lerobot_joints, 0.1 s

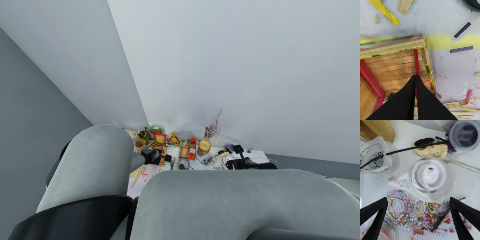R joints 51 37 23 -147 19 63 -13, 304 -278 145, 44 8 -89, 17 -98 0, 89. L joints 0 49 -42 -100 -50 23 -53, 369 225 37, 7 1 -100, -98 17 -6, 2. Torso joints 411. Base. Camera 65 59 788, 69 0 -72, 0 -100 0
{"right_j1.pos": 51.2, "right_j2.pos": 37.2, "right_j3.pos": 23.1, "right_j4.pos": -146.6, "right_j5.pos": 18.8, "right_j6.pos": 62.6, "right_j7.pos": -12.9, "right_grip.pos": 99, "left_j1.pos": 0.3, "left_j2.pos": 49.1, "left_j3.pos": -41.6, "left_j4.pos": -100.4, "left_j5.pos": -49.6, "left_j6.pos": 23.0, "left_j7.pos": -52.6, "left_grip.pos": 2, "t1.pos": 410.6, "forward.pos": 0.0, "left.pos": 0.0, "turn_left.pos": 0.0}

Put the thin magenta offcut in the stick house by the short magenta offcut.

{"right_j1.pos": 51.2, "right_j2.pos": 37.2, "right_j3.pos": 23.1, "right_j4.pos": -146.6, "right_j5.pos": 18.8, "right_j6.pos": 62.6, "right_j7.pos": -12.9, "right_grip.pos": 99, "left_j1.pos": 0.7, "left_j2.pos": 47.5, "left_j3.pos": -41.1, "left_j4.pos": -98.4, "left_j5.pos": -49.5, "left_j6.pos": 23.3, "left_j7.pos": -52.0, "left_grip.pos": 0, "t1.pos": 410.6, "forward.pos": 0.0, "left.pos": 0.0, "turn_left.pos": 0.0}
